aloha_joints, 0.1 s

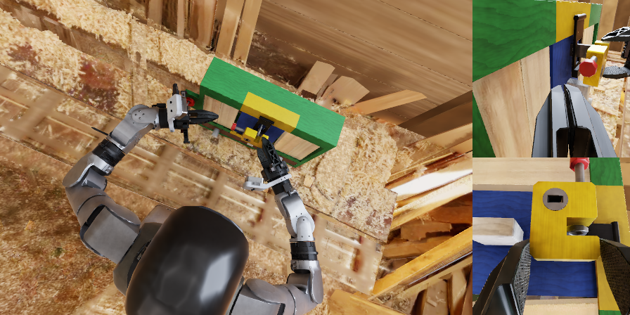R joints -28 -44 30 -1 -46 -22 -7, 330 -32 189, 62 79 0, -2 2 100, 50. L joints -18 47 -7 2 -46 0 -48, 325 108 207, 55 -83 1, -83 -55 -1, 0. Camera 71 32 857, 28 -3 -96, 46 -87 16
[-0.317, 0.828, -0.126, 0.035, -0.801, -0.001, -0.833, 0.00, -0.492, -0.765, 0.532, -0.012, -0.797, -0.386, -0.121, 0.61]

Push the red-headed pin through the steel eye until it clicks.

[-0.348, 0.813, -0.155, 0.022, -0.790, 0.029, -0.802, 0.00, -0.520, -0.755, 0.541, 0.031, -0.790, -0.405, -0.122, 0.09]
